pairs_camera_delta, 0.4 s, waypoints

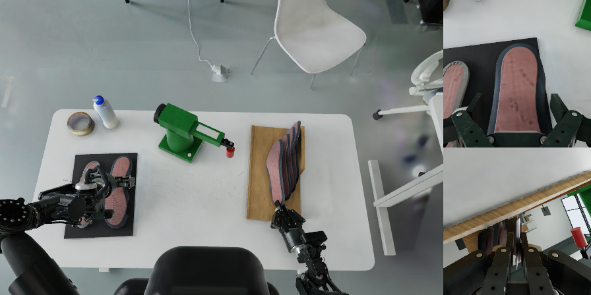R 202 198 1158, -28 -74 61, -90 -3 -44, 11. L -366 102 1162, 1 -12 99, 100 9 0, 87. Camera 1179, 2 -40 -92

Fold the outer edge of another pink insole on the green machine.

R: position x=-46 y=-27 z=-8 rotation rx=+3.4 ry=-2.6 rz=+0.7 grip=-11 | L: position x=+1 y=-14 z=-38 rotation rx=+1.2 ry=+2.0 rz=+4.3 grip=+1
